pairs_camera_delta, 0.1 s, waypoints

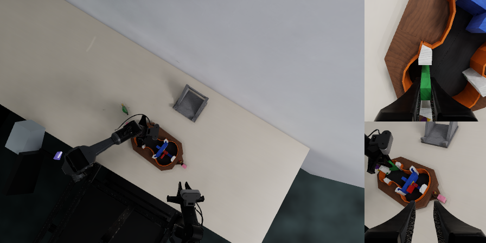R 5 290 1049, -16 -61 78, 96 10 27, 24. L -199 58 1254, 10 10 99, -14 99 -9, 11. Camera 1314, -1 -8 -100

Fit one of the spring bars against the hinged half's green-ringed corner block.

R: position x=+0 y=+0 z=+1 rotation rx=-0.5 ry=+0.2 rz=-0.3 grip=+1 | L: position x=+2 y=+1 z=+3 rotation rx=+0.9 ry=-3.9 rz=+0.8 grip=-11
